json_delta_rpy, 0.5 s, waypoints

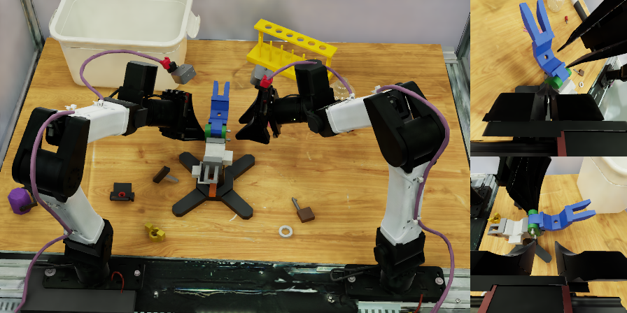R 318 10 135, 13 95 -27, 99 -12 2, 39. L 297 102 132, 42 -75 -51, -61 -65 45, 0. Camera -668 0 1199, 64 2 -77, 3 -100 0

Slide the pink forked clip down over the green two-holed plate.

{"right": {"position": {"x": 50.8, "y": -48.0, "z": -31.1}, "rotation": {"roll": -14.3, "pitch": 5.3, "yaw": -19.9}, "grip": 0.45}, "left": {"position": {"x": 1.3, "y": -3.7, "z": 9.1}, "rotation": {"roll": -0.9, "pitch": -1.6, "yaw": -1.0}}}
